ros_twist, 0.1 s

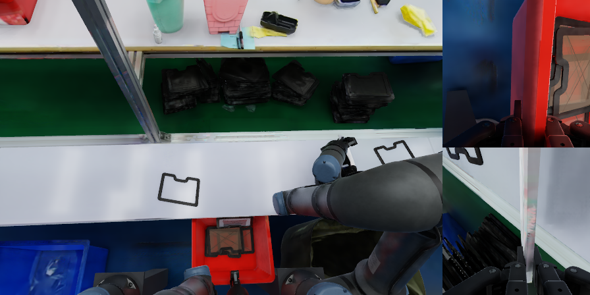R 537 -521 69, 57 -58 -58, -4 68 -73, 8. L 50 -81 -84, 42 3 -91, 90 6 42, 15. Camera 146 5 941, 38 -5 -92, -2 -100 4

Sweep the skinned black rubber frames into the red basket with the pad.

right_twist: {linear: {x: -0.103, y: -0.202, z: -0.034}, angular: {x: -0.28, y: 0.10, z: -0.27}}
right_gripper: {position: 0.000}
left_twist: {linear: {x: 0.000, y: 0.000, z: 0.000}, angular: {x: 0.00, y: 0.00, z: 0.00}}
left_gripper: {position: 0.000}
